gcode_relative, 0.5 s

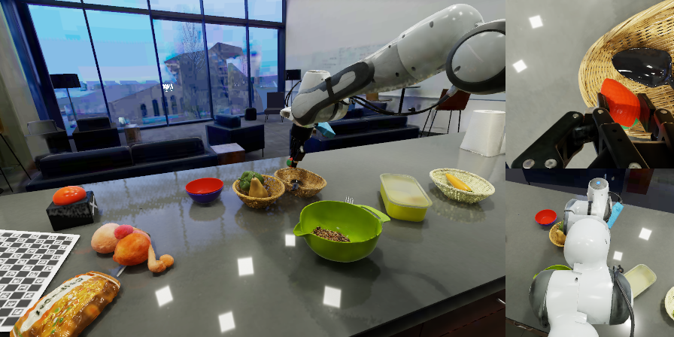R 807 141 104, 31 6 -95, -91 28 -29, 34. Camera 3 588 416, 89 -31 -35, -34 -94 -4

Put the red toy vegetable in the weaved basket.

G91 G1 X0.0 Y0.3 Z-0.4 A-0.3 B0.0 C0.2 S0.2
